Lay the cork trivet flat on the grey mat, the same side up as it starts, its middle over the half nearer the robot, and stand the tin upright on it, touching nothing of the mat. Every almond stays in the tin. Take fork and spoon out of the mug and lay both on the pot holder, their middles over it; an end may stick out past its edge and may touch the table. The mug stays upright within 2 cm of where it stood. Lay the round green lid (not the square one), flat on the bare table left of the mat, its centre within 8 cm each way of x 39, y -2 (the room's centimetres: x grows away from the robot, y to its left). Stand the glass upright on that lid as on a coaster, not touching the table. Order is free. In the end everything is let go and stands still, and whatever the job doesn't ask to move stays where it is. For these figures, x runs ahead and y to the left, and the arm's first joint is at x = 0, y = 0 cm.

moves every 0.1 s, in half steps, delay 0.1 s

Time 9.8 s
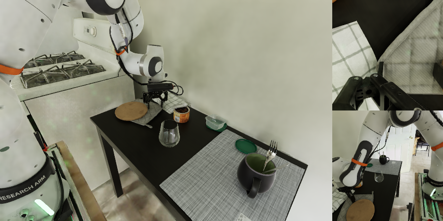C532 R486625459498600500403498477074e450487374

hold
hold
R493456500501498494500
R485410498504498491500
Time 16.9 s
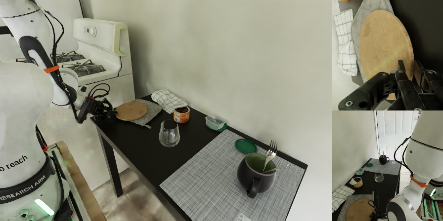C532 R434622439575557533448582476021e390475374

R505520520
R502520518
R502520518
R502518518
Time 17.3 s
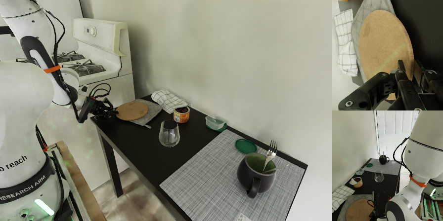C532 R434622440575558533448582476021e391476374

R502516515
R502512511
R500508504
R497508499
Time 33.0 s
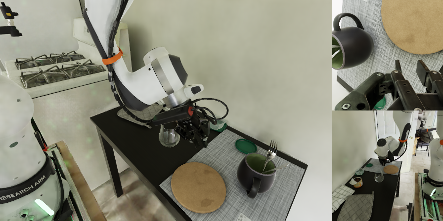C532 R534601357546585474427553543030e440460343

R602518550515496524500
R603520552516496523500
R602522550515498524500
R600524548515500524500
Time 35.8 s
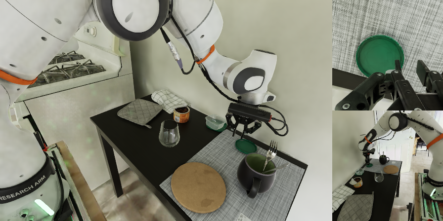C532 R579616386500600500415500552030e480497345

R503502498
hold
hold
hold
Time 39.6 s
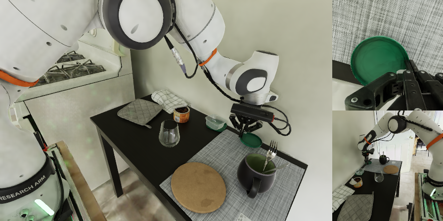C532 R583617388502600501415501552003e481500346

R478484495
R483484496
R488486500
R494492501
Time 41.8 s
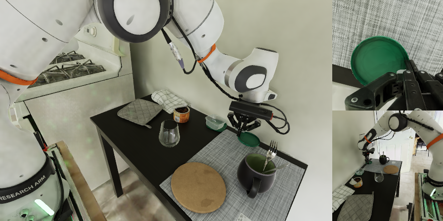C532 R580615387500600500415500552003e480497345

hold
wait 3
R474484492
R448470485
R423456477
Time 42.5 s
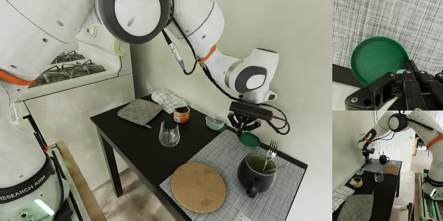C532 R580615387500600500415500552003e480498345

R420454474
R407446471
R397442467
R388440463
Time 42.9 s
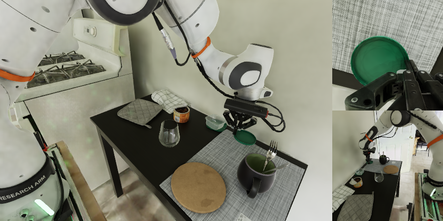C532 R574611386500600501415500552003e476490344

R401450465
R396450465
R394450465
R386448464
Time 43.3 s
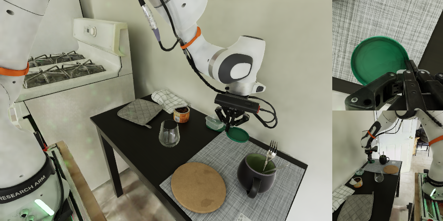C532 R563605383500600501414500552003e468479341

R403454468
R398452469
R394452469
R386452467
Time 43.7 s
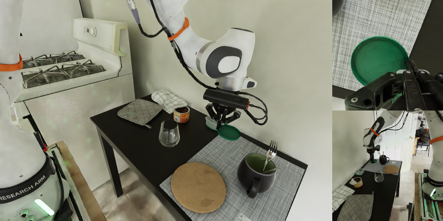C532 R553600380499600500414499552003e461471339

R402458471
R398458472
R394458474
R385458474
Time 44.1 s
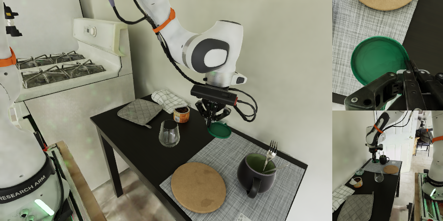C532 R541595378499600500414499552003e452464336

R402464478
R397462479
R393464479
R384464480
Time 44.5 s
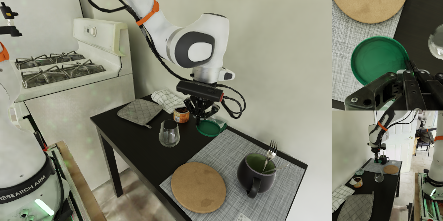C532 R531591376499600500414499552003e443459333

R401470481
R398470483
R393472484
R383474485
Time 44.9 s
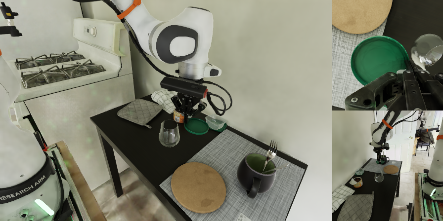C532 R519588375499600500414499552003e433455330

R401478488
R399480489
R396484491
R387486492
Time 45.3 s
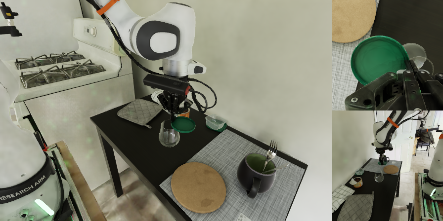C532 R506586374498600500414499552003e422452327

R403488492
R403498492
R401510493
R393522494
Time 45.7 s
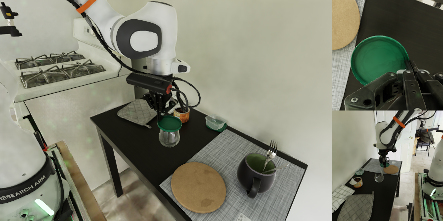C532 R494585375498600500414499552003e414451324

R416516493
R425530492
R432544493
R430560494
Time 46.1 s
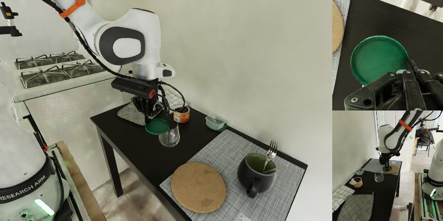C532 R483590376499600500414499552003e409451322

R435576493
R443588495
R453590496
R463596497
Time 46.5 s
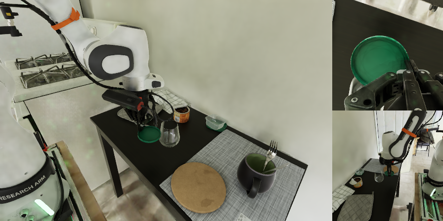C532 R476600375500600500415500552003e412451325

R470596497
R476592496
R482568494
R487560494
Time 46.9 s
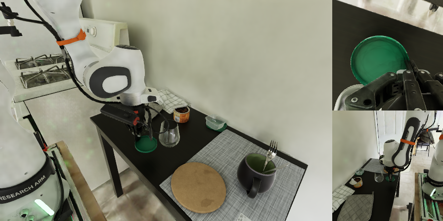C532 R472612376500600501415500552003e424453332

R494550494
R500544496
R500540493
R500534496
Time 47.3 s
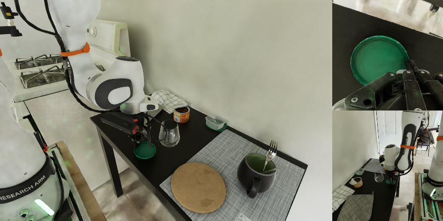C532 R471620375500600501415499552003e434456337

R496528498
R496522500
R493520500
R494520499
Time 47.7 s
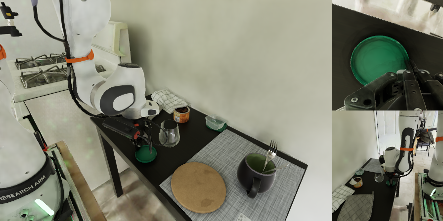C532 R471624375499600501415499553003e439458339

R493520497
R495514496
R495510496
R492506495497500499529
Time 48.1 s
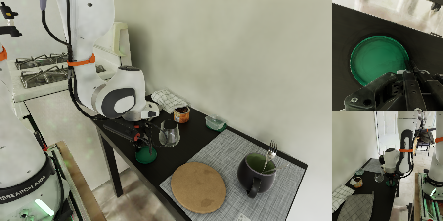C532 R472626376500600501415499553003e441460342

R492506495497500499529
R492506495499498498527
R493502497500498500517
R494502494498498501507
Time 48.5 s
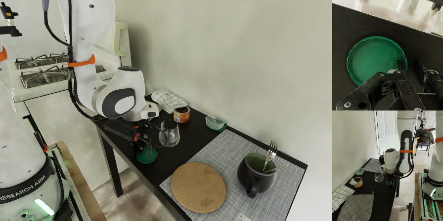C532 R471626376500600501415500553029e441460343

R496502493
R496500493
R496500493
R496500493
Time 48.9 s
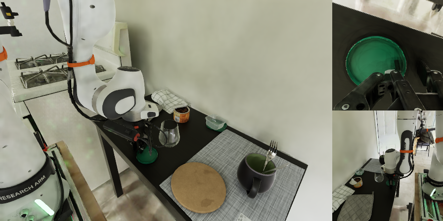C532 R471626376500600501415500552032e441460343

R496500493
R496500493
R496500493
R496500493
R496500493
R496500493
R496500493
R496500493
R496500493
R496500493
R496500493
R500452496
R502406496
R521362503500500500508
R546330509503498493508
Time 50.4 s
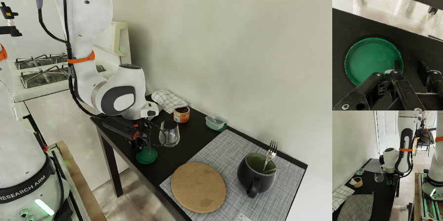C532 R470623376497600499416498554033e438458339

R539360506504496491518
R557366516504496491512
R570374525503496493509
R587396534502496496518
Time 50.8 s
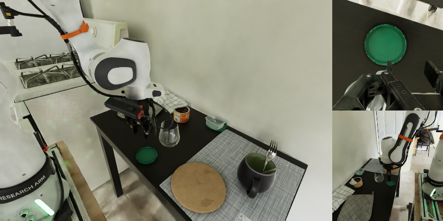C532 R476604376499600499416500554053e419452330

R599416542505498497518
R598440541504498500514
R579462533
R572484533503496501517
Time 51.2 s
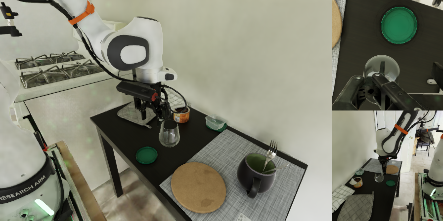C532 R488593380500600499416501555070e416451328

R563498534503494501518
R558506533503494501515
R554506530503496501505
R548504529
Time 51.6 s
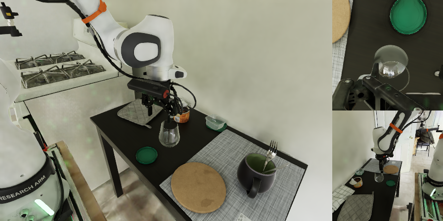C532 R495593382500600499416500554088e422452330

R545502527
R540498527
R536498525
R536496525
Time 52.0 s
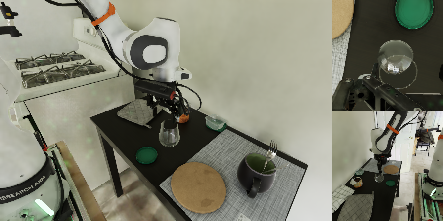C532 R499594384499600499416500554088e427453331

R535496523
R531496521
R526494519
R520492518
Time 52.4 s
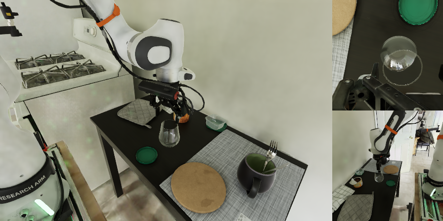C532 R502595385499600499416500554088e430454332

R517490516
R516490514
R514490515
R513492513
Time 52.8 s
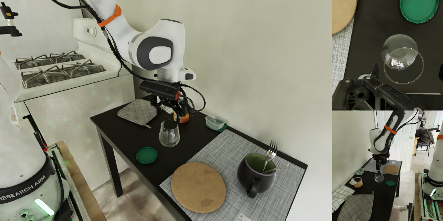C532 R503595385499600500416500554088e430454332

R508494509
R503498505
hold
hold
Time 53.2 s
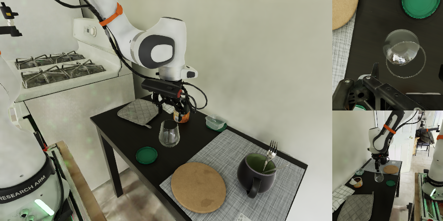C532 R505594387500600500416500554088e431454332

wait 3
R499524503
R500548504
R500566504
R504578507
R506570506
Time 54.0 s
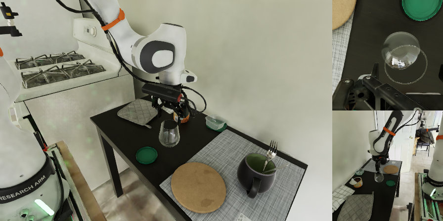C532 R504599387499600500414499552088e435456334

R506558506
R506534506
R507516507
R507504507
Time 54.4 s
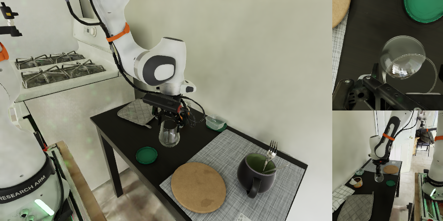C532 R503607386498600499414498551088e441458336

R507500507
R506500506502502496460
R503500505501502497460
R501502502501500497460
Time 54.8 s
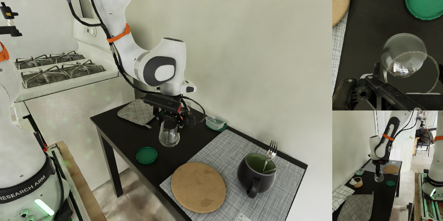C532 R504607387499600500415499552080e442459336

R500502500501500497460
R499502498500500500460
R496502498500500500460
R496502498
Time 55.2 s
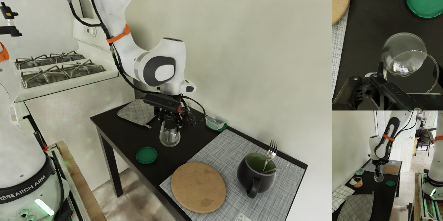C532 R505607388500600500415500552075e441459336

R496502498
R496502498
R496502498
R496486498
R496472498
R496442498
R496412498
R495416496
R494430499
R491452501
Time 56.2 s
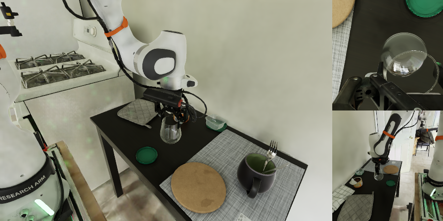C532 R506601387501600500415501553075e438457335

R487470501
R486480500
R487482501
R491482501
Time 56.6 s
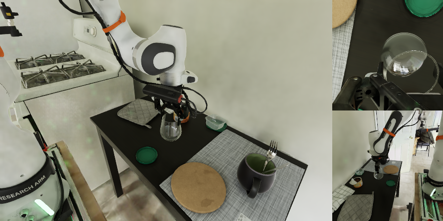C532 R505599387501600500415501553075e435456334

R494484499
R499488498
R501496497
R502500496
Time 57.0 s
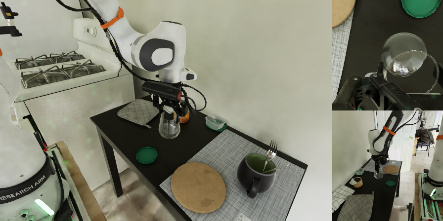C532 R504596388500600500415500552075e433455333

R502504496
R503504498
R503504501
R502504503
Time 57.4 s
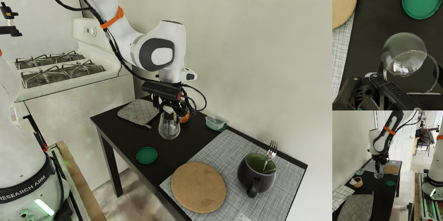C532 R504596387500600500415500552075e432455333

R502504503
R502504503
R504504502
R504504502
R504504502
R504502502
R504502502
R504502502
R504500502
R504500502
R504500502
R504500502
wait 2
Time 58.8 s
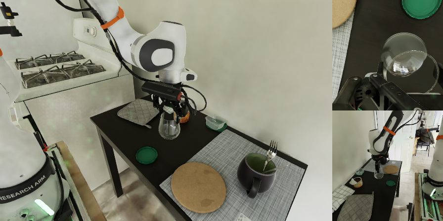C532 R504596387500600500415500552075e433455333

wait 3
R477494481
R454490463
R430486444
R435482448
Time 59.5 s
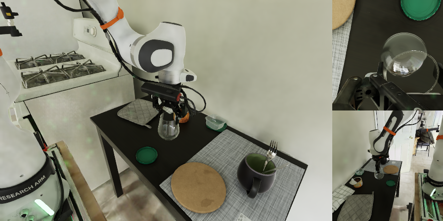C532 R502597386499600500415499552075e432455333

R428476441
R424472439
R417472434
R429474445
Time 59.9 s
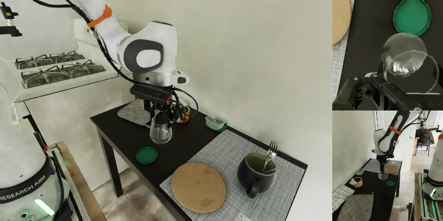C532 R494596379498600500415499553075e424452330

R435490451
R443504460
R446514465
R453518470
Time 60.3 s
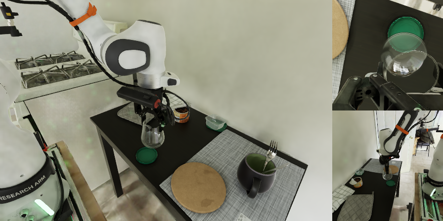C532 R487596373499600499415500553075e415451326

R459514476
R471506483
R478506490
R484506493
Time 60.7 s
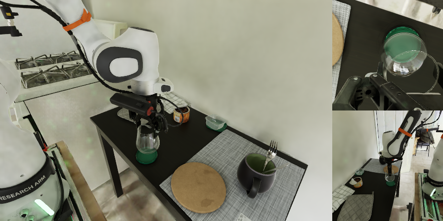C532 R483599370499600499415500553075e414451326

R485510495
R486514497
R487518498
R488518500
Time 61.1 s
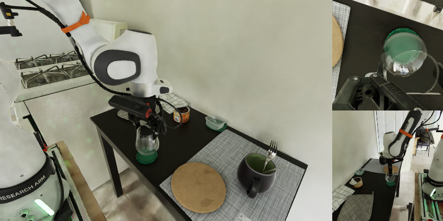C532 R482600369500600500415500553075e414451326

R488512500
R490508499
R490504499
R492502498
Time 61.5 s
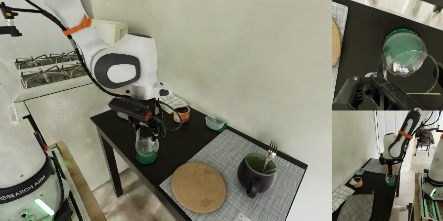C532 R482602369500600500415500553075e416451327

R492500498
R492500498
R492500498
R496498498
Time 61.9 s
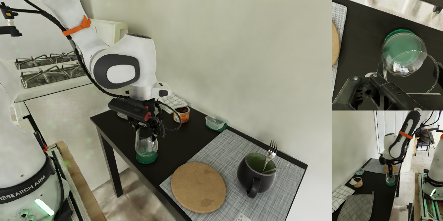C532 R481603369500600500415500552075e416451327

R499496498
R500496500
R500494500
R500496500
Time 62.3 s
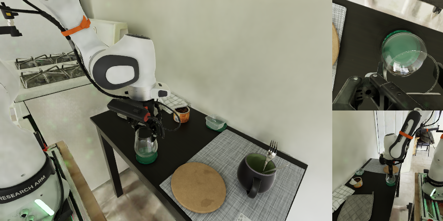C532 R481603369500600500415500552075e416451327

R500496500
hold
hold
hold
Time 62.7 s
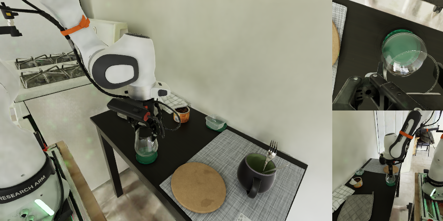C532 R481602369500600500415500552075e416451327

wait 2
R500508500
R500514500
R500520500
R503522501
R504526502
R505530504
